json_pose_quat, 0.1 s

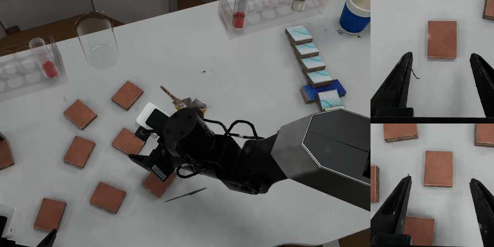R 382 48 57, 62 52 -59, 65 -76 0, 63. L 287 275 57, 63 -35 -69, -49 -87 0, 65. Camera 78 73 741, 42 -14 -90, -32 -95 0
{"right": {"position": [0.382, 0.048, 0.057], "rotation": [0.156, -0.836, -0.307, -0.428], "gripper": 0.063}, "left": {"position": [0.287, 0.275, 0.057], "rotation": [0.097, 0.891, -0.231, 0.379], "gripper": 0.065}}

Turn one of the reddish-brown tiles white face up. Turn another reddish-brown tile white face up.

{"right": {"position": [0.382, 0.049, 0.052], "rotation": [0.160, -0.835, -0.307, -0.426]}, "left": {"position": [0.288, 0.274, 0.056], "rotation": [0.099, 0.891, -0.235, 0.376], "gripper": 0.063}}
